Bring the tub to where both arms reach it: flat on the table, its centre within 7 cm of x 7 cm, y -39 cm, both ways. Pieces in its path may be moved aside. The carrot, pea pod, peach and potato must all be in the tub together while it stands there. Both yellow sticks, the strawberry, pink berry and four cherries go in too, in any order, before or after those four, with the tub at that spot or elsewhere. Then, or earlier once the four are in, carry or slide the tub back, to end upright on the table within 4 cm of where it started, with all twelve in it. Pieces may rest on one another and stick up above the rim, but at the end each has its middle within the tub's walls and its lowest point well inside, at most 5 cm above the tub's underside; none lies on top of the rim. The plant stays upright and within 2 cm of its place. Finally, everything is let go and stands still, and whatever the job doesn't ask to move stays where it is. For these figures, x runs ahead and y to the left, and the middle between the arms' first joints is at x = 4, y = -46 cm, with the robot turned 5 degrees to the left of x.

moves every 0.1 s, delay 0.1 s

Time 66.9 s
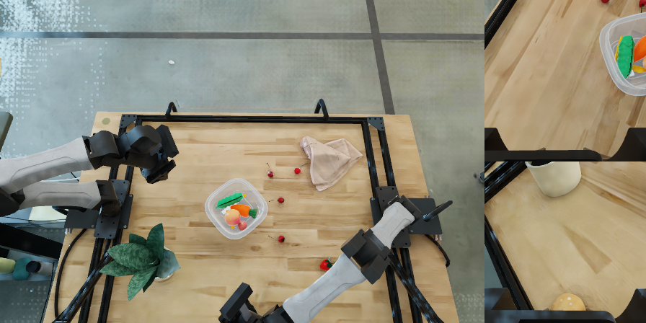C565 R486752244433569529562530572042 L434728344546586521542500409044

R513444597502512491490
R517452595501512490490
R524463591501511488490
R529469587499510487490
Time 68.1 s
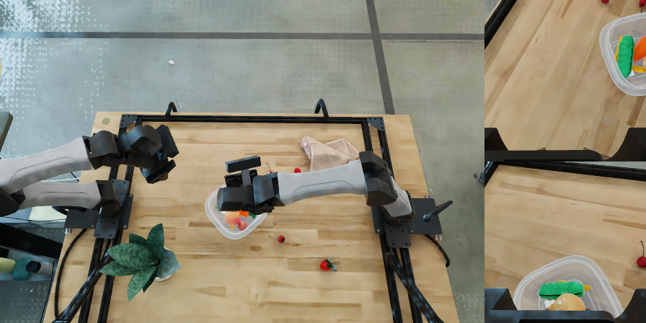C565 R494734329472577557595514528042 L434728344546586521542500409044

R519536499497499486490
R515520497497498490490
R513509496497498493490
R513505495497498494490
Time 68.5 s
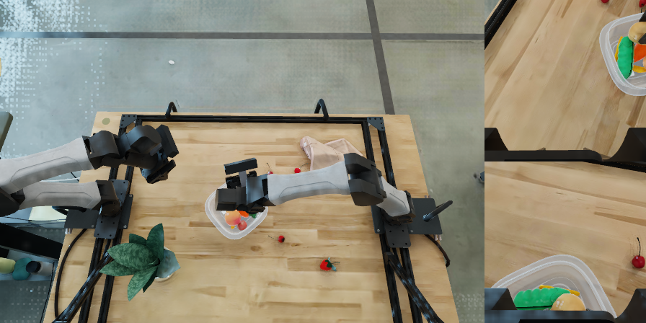C565 R496744331480580557596505527042 L434728344546586521542500409044

R513505495497498494490
R513505495497498494490
R513505496496498494490
R512505496497498494490
R511504496498498495490
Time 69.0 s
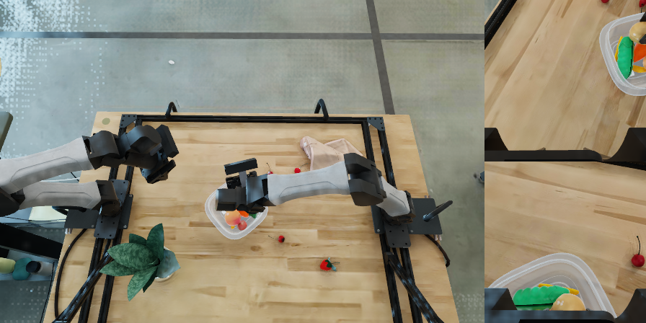C565 R497745330481581556596504527042 L434728344546586521542500409044

R508502498499499496490
R506501499
R503499500
R502499500
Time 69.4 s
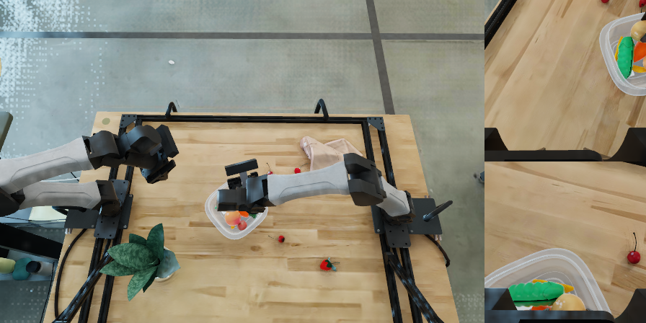C565 R498746330483582555596501528042 L434728344546586521542500409044

R502499500
R502499499
R502499499
R502499500
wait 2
R500499499499500500514
R500499499499500501510
R500499500500500501510
R498498501
R493494501501500504500
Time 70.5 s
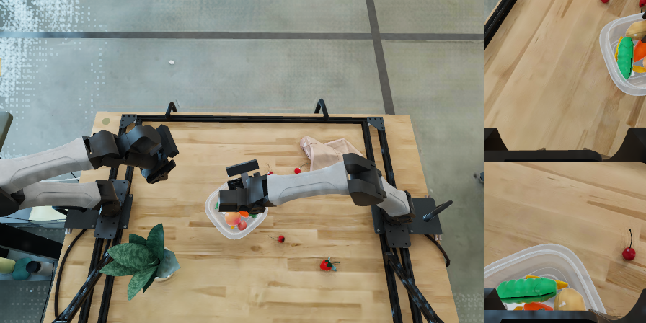C565 R501747329486583554596498529051 L434728344546586521542500409044

R492493501501500504500
R492494501501500504500
R492494502501500504500
R491468497500498510500
R490442493499496516500
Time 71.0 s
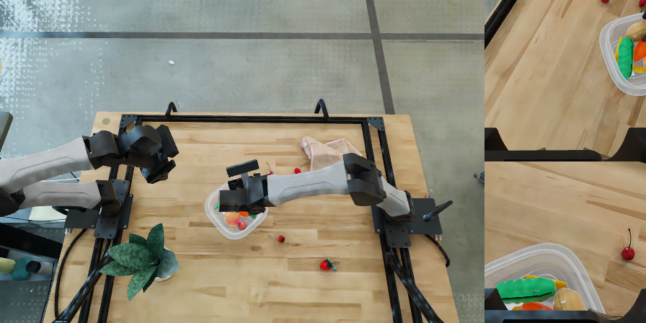C565 R501747329486583554596498529051 L434728344546586521542500409044

R500422485498491520500
R510413478497486521500
R531438463496478513500
R546466453496472505500
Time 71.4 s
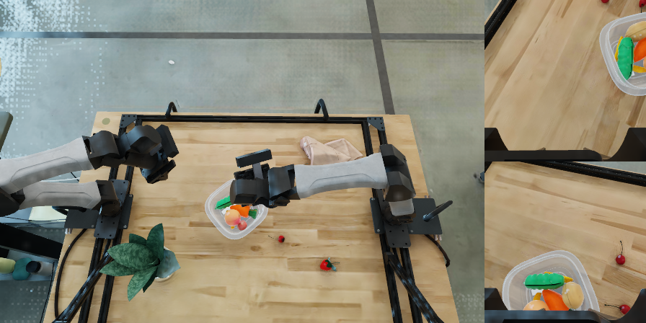C565 R504724326467579551592515536051 L434728344546586521542500409044

R560503446497465496500
R566523444498460492500
R567531444498456492500
R566529444498453495500
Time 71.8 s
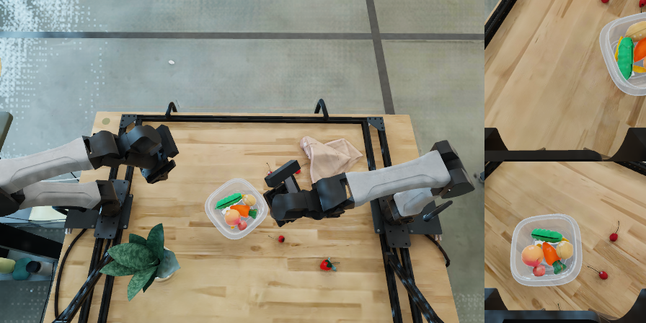C565 R525722310454582535575514565051 L434728344546586521542500409044

R563527443497451498500
R563527442497449500500
R563530443497449499500
R564533444498450497500
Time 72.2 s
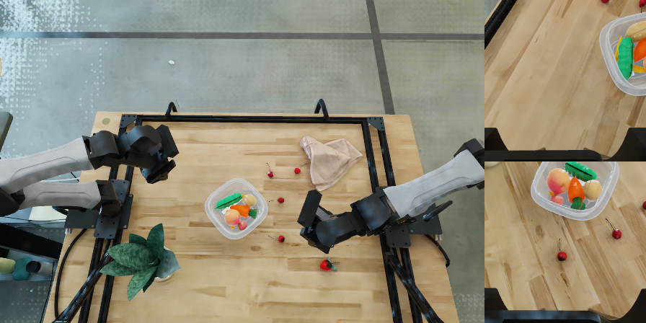C565 R550731293448585509534511593051 L434728344546586521542500409044

R549533456501461494500
R535532468504472492500
R515521482503485495500
R505515491502493496500
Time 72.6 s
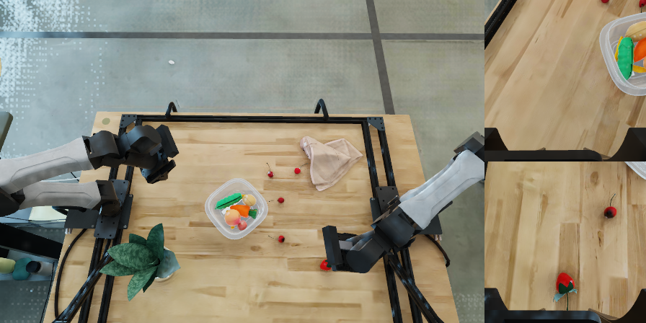C565 R566740280454588490494509599051 L434728344546586521542500409044

R501510496501497498500
R501508497
R501508498
R502509498
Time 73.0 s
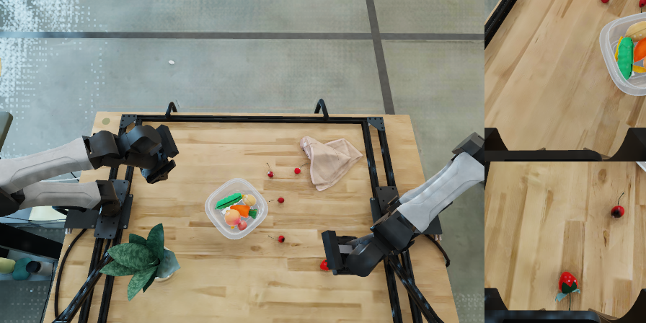C565 R566741279454588489491508599051 L434728344546586521542500409044

R502508499
R502506499
R501502499
hold
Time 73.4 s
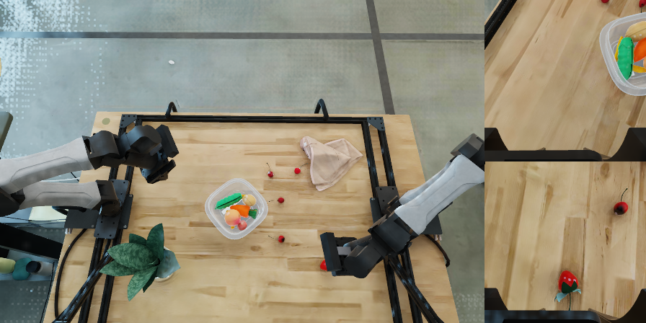C565 R567743279456589489491507599051 L434728344546586521542500409044

hold
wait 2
R486507496500502499500
R472514491500503499500
R470523492502503497500
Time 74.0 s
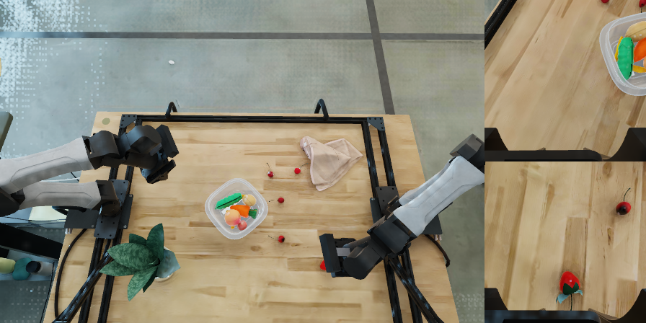C565 R566746278458590490491506599051 L434728344546586521542500409044

R469521492501503499500
R472513490500502500500
R476508490499502500500
R480501491
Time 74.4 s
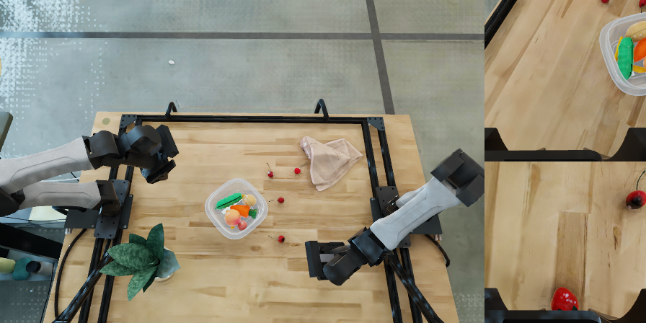C565 R562756279466594497493501600051 L434728344546586521542500409044

R483497492498501502500
R490497496499500502495
R495500498500500500495
R495499499500500501460
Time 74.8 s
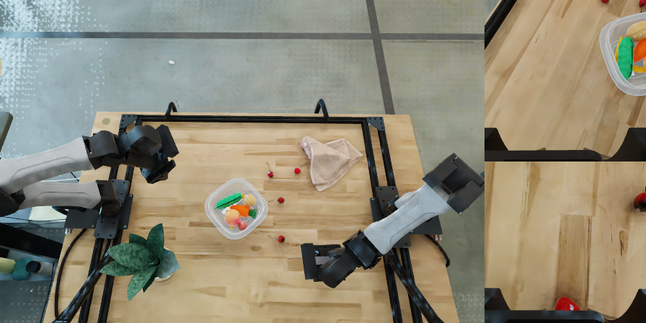C565 R561758278467594497493501600046 L434728344546586521542500409044

R495498499500501501460
R495497498500501501467
R495497499500501501469
R494497499500501501470
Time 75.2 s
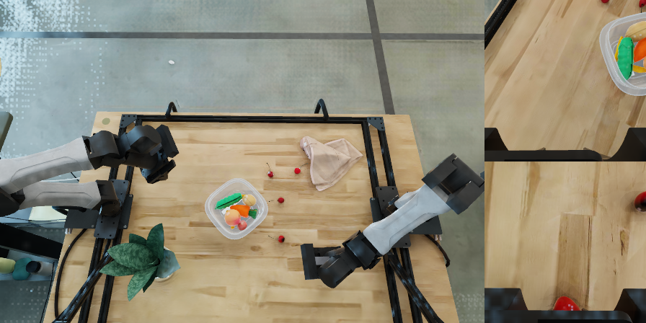C565 R561759278467594497493500600031 L434728344546586521542500409044

R494497499500501501470
R486482502497503506490
R478468506494505510490
R457457520493512514490
R441450531493517516490
R432458541497518512490
R434469547501517507490
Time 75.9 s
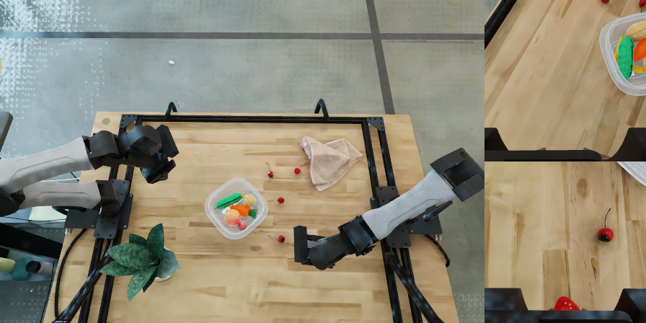C565 R547749285455589498508507599031 L434728344546586521542500409044

R436474548503514505490
R440478549505511503490
R442477549505509503490
R439474549505508504490
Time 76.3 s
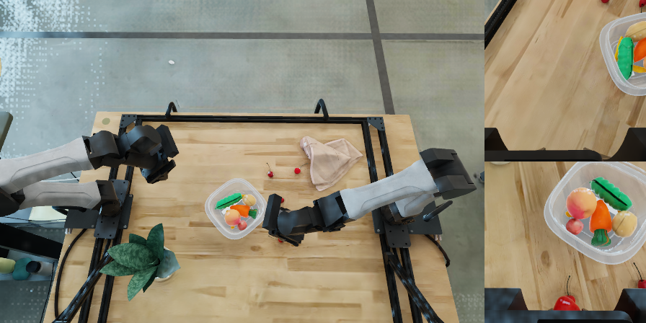C565 R523740301447584507525508596031 L434728344546586521542500409044

R438480551505507503490
R439488551505507502490
R450507547505506498490
R459521543504506495490
